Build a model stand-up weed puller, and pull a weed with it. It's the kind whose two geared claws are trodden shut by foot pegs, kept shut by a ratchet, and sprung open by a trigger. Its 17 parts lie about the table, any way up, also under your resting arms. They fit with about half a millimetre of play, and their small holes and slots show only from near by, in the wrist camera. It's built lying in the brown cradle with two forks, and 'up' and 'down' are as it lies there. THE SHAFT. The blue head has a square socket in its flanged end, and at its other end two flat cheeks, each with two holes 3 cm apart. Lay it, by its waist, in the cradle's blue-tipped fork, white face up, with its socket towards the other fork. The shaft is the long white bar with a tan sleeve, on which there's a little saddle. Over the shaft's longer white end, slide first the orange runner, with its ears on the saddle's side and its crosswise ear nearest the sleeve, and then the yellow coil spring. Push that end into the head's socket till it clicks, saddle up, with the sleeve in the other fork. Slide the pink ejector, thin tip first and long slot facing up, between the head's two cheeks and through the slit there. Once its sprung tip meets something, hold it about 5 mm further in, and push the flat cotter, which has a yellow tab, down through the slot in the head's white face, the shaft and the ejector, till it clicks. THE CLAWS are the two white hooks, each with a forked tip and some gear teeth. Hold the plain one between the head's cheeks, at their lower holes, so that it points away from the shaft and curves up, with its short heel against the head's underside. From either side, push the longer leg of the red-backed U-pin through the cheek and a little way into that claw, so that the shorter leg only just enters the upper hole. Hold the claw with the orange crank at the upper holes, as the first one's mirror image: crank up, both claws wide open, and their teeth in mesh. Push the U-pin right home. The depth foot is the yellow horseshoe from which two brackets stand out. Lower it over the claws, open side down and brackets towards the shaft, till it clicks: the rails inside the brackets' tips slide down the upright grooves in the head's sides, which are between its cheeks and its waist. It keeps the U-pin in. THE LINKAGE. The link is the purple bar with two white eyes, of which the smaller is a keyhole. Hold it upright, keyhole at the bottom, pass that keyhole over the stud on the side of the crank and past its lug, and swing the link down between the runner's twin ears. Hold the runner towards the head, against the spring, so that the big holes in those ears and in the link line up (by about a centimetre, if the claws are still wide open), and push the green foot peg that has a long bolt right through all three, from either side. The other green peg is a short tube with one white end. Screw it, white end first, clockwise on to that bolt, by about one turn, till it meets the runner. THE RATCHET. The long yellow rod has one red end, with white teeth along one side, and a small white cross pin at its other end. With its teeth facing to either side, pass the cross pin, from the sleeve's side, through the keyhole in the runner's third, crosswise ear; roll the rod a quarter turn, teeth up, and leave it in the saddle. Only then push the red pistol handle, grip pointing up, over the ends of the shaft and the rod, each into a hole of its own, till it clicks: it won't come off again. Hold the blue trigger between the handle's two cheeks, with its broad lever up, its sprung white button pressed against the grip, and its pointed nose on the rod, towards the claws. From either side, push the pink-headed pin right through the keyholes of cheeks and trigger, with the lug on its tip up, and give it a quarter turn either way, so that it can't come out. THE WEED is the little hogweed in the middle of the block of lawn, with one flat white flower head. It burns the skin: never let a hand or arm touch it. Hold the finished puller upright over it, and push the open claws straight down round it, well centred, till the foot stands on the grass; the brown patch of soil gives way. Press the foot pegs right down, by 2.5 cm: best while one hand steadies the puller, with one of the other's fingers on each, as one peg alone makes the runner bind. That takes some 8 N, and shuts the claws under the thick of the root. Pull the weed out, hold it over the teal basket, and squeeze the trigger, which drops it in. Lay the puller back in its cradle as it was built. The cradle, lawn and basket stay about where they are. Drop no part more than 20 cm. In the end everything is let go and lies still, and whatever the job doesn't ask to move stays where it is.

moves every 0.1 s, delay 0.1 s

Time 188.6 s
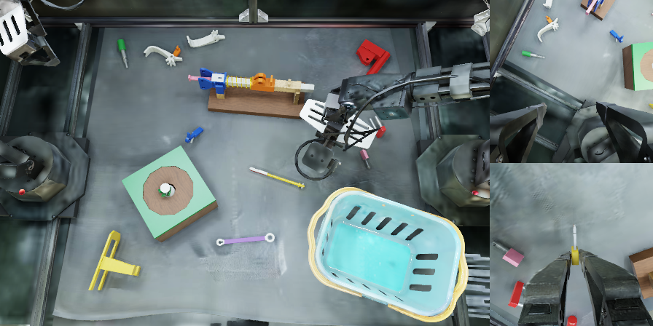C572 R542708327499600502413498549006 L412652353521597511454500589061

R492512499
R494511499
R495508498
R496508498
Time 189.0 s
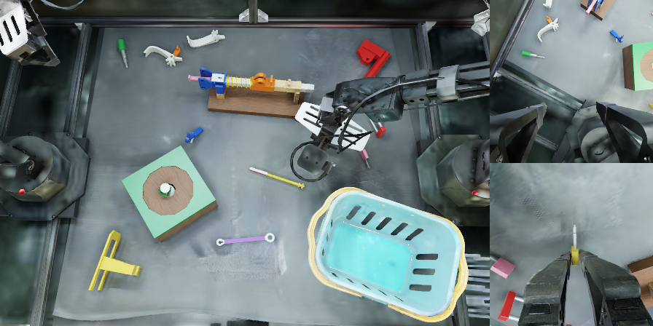C572 R540711328499600502413498549006 L412652353521597511454500589061

R497508498
R498509498
R499509497
R499507497
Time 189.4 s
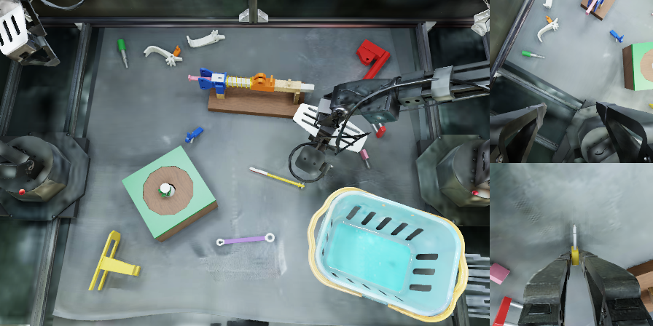C572 R539713328498600503413497549006 L412652353521597511454500589061

R500505497
R501504497
R501503497
R501503497
R500503497
R500503497
R501503497
R500503497
R501503497
R500503497
R500503497
R501503497
R501503497
R501503497
R501503497
R501503497
R500502497
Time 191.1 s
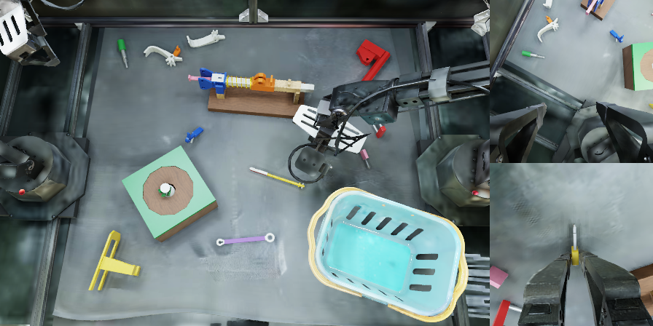C572 R539715328498600503413497548006 L412652353521597511454500589061

R500501498
hold
hold
hold
R500500500500499500514
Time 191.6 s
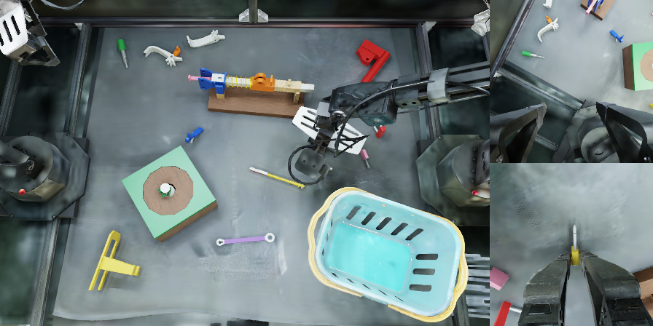C572 R539715327498600503412497548006 L412652353521597511454500589061

R500500500500499500509
R500500500500499500505
hold
hold
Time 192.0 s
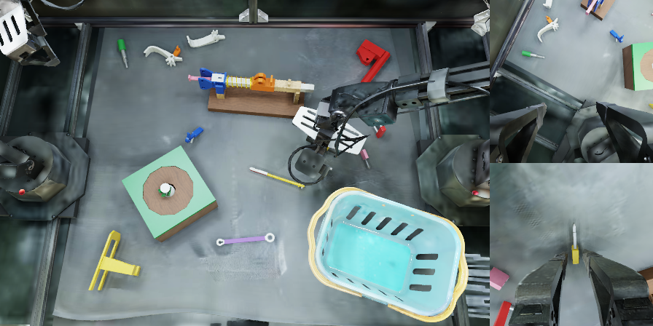C572 R539715327499600503412497548014 L412652353521597511454500589061

hold
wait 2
R499486500
R499471500
R498465501500508501500
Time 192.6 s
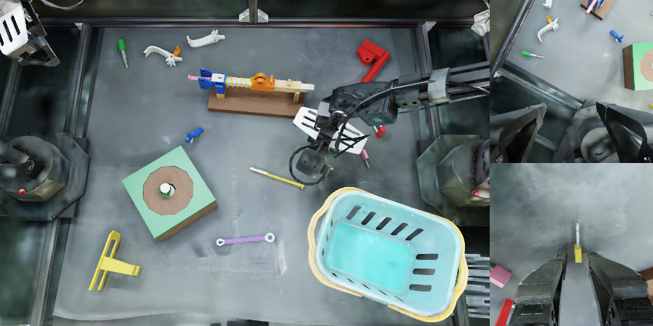C572 R540714327500600502412499547014 L412652353521597511454500589061

R496466503499515503500
R496478503499520503500
R496486504498522503500
R497491506498524502500
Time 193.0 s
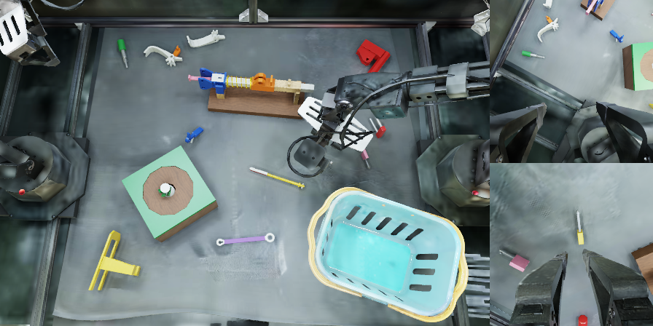C572 R541706326501600501421500561014 L412652353521597511454500589061

R497492507498524502500
R497492507499524502500
R496492506498524502500
R497493506498524502500
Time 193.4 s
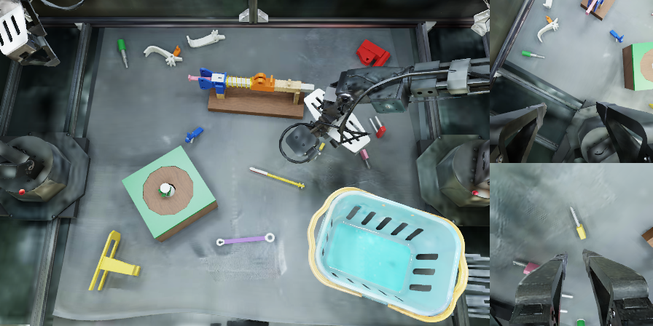C572 R541705327502600498441503581014 L412652353521597511454500589061

R497492506498524502500
R497493506498524501500
R497493505498524501500
R497493506498524501500
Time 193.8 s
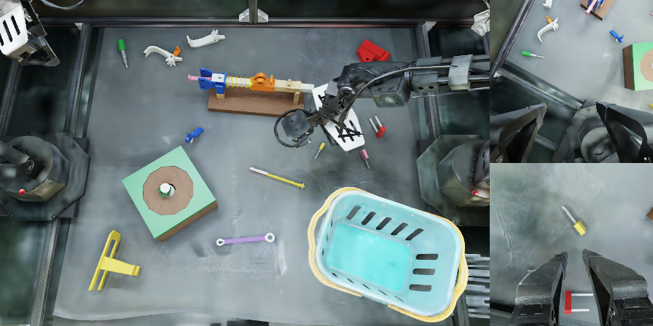C572 R542705328502600495466506594014 L412652353521597511454500589061

R497493507499524501500
R497492506499524501500
R497493506498524501500
R498493506498524501500
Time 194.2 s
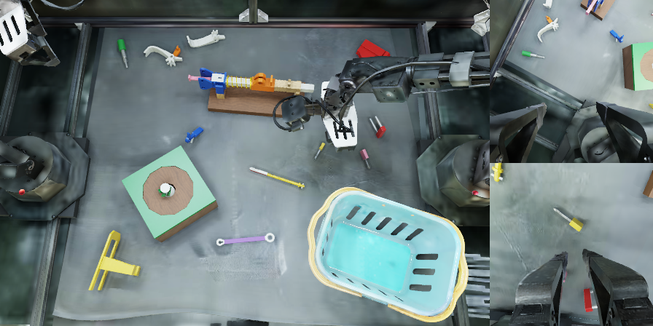C572 R542704329502600492494508599014 L412652353521597511454500589061

R498493506498524500500
R499493505498523500500
R499494505497523500500
R498494505499515501500
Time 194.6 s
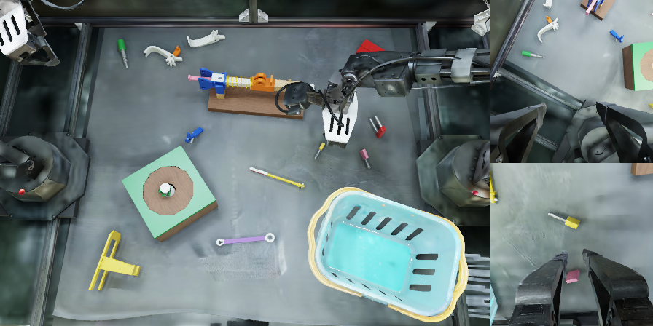C572 R542704331501599488522511597014 L412652353521597511454500589061

R498495505500508501500
R498495504500503502500
R498496503
R497495504501502502500
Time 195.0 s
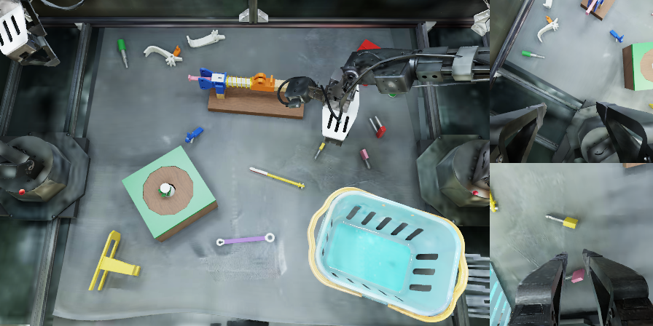C572 R542704331501599487530512595014 L412652353521597511454500589061

R498496504
R498496504
R498496504
R498496503
R498496504
R498497503
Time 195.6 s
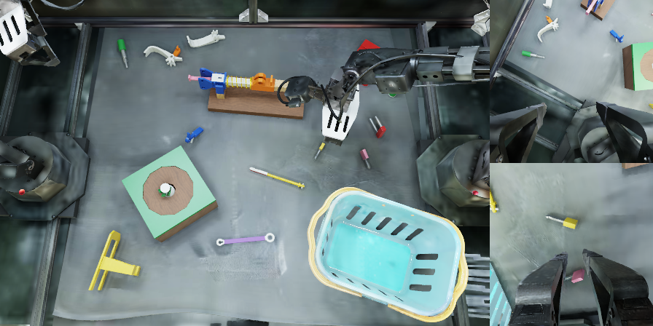C572 R542703331500599487530512595014 L412652353521597511454500589061

R499497503
R499497503
R498497503
R499497503
R499497503
R499497503
R499497503
R499497503
R499497503
R499498503
R499497503
R499497503
R499497503
R499497503
R499497504499510500511
R500498503498517499511
R500497503497521498507
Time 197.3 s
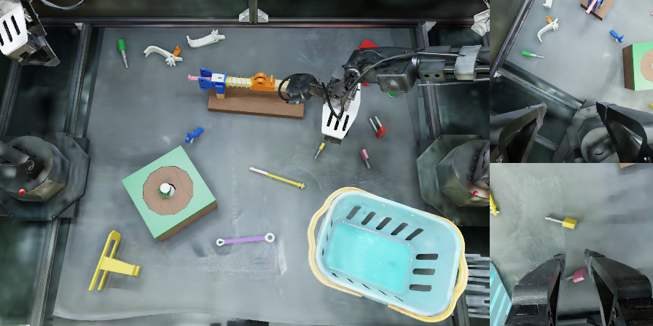C572 R542703332499599487537512592021 L412652353521597511454500589061

R500497502496522498500
R500497502496522498500
R500497503497522498500
R500498502497521497500
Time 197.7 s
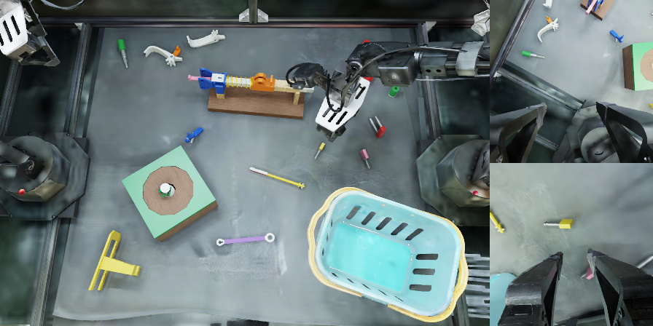C572 R542702333498599483561514578024 L412652353521597511454500589061

R500497502496522497500
R500497502496522497500
R499497503496522498500
R500497502496521498500
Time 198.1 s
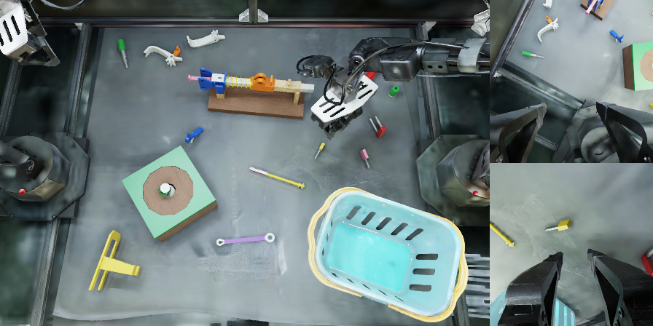C572 R543702334497598480581515557024 L412652353521597511454500589061

R500497502496521497500
R500497502496522497500
R500497503496522497500
R501498503496521496500
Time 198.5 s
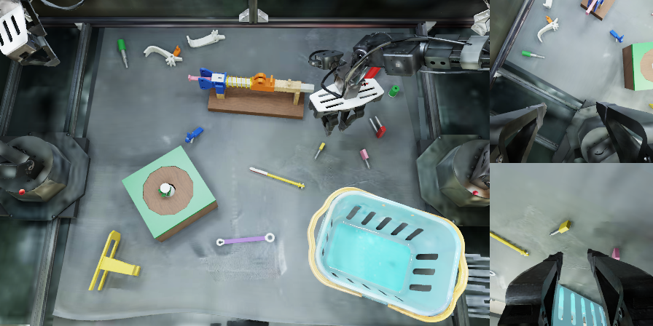C572 R543701336494597476594514533024 L412652353521597511454500589061

R501498503496521496500
R500498502495521496500
R500497502495521497500
R500498503495521496500
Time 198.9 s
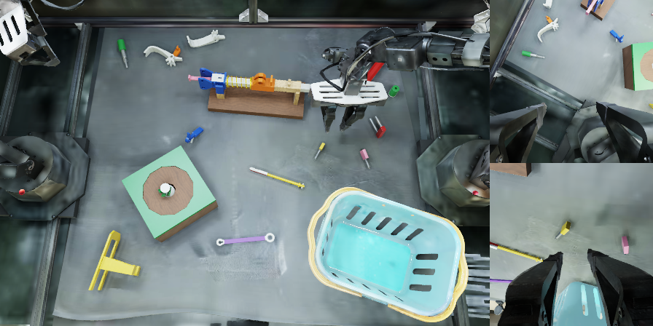C572 R543700337492596473599510506024 L412652353521597511454500589061

R501497503495521496500
R501497503495521496500
R500497503495521496500
R500498503495521496500
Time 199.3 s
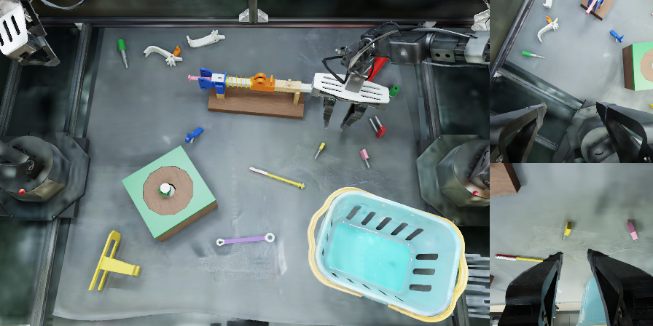C572 R544700338489595470597505478024 L412652353521597511454500589061

R500500503495521496500
R499505500496514497500
R499510498498507499500
R499512497499503499500
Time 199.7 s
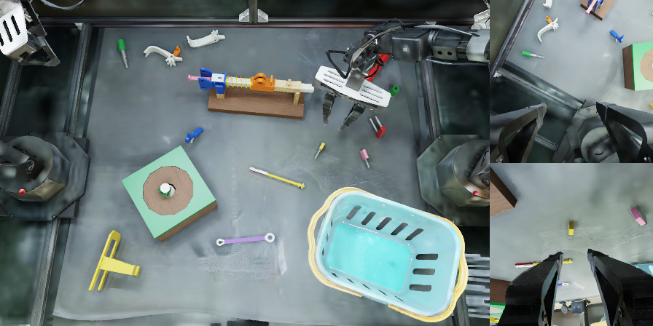C572 R544700339485594468591500458024 L412652353521597511454500589061

R499513496
R499512495498501498500
R499512494
R499512494499501499500
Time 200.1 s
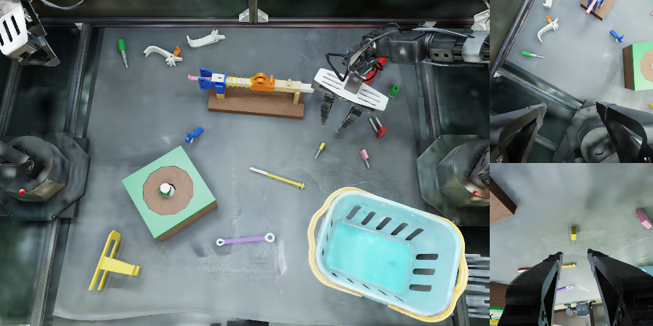C572 R544703339484593468589499455024 L412652353521597511454500589061

R500511493
R500508495
R500506495
R501505496
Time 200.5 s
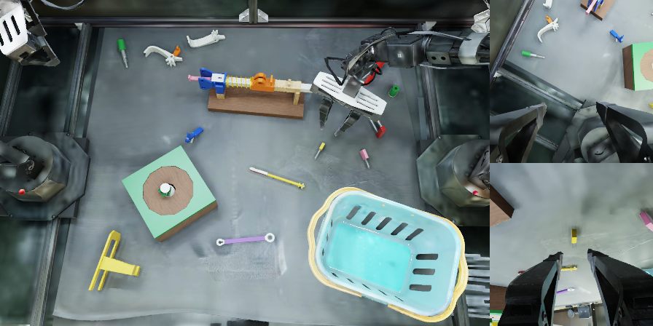C572 R543705338484593468589500454025 L412652353521597511454500589061

R501505496
R501504496
R501504496
R501504496
R501504496
R501504496
R500503497
R500502499
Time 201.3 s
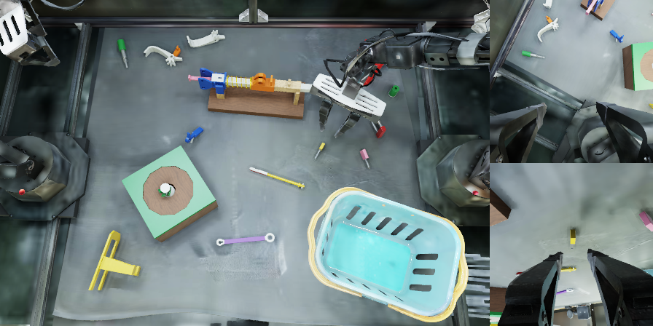C572 R543706337484593467589499454025 L412652353521597511454500589061

hold
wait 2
R499510498
R497517496
R497515496
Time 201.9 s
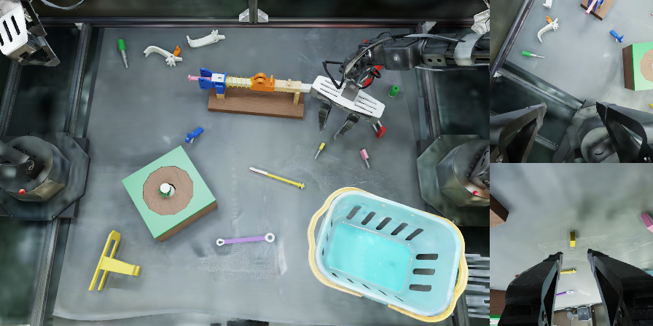C572 R543708337485593467589498454025 L412652353521597511454500589061

R497513496
R498513496
R499510497
R499508497
